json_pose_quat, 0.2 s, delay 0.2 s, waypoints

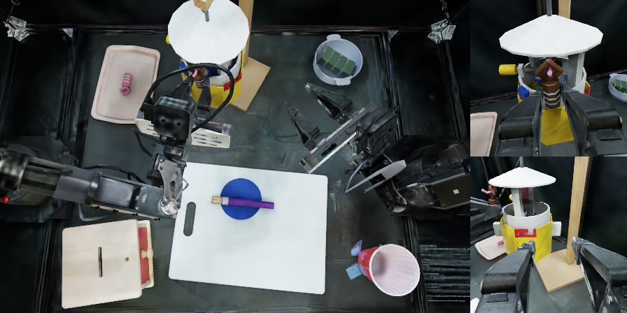R 95 -115 269, 77 64 -1, 64 -77 2, 40. L 129 58 264, 97 -20 -10, -21 -98 0, 17. Camera -117 2 721, 24 -2 -97, -1 -100 1
{"right": {"position": [0.095, -0.115, 0.269], "rotation": [0.233, -0.666, -0.245, -0.665], "gripper": 0.040}, "left": {"position": [0.129, 0.058, 0.264], "rotation": [0.070, 0.737, -0.077, 0.668], "gripper": 0.017}}

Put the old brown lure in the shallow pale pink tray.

{"right": {"position": [0.095, -0.116, 0.270], "rotation": [0.228, -0.668, -0.241, -0.667]}, "left": {"position": [0.117, 0.059, 0.280], "rotation": [0.074, 0.738, -0.069, 0.667], "gripper": 0.000}}
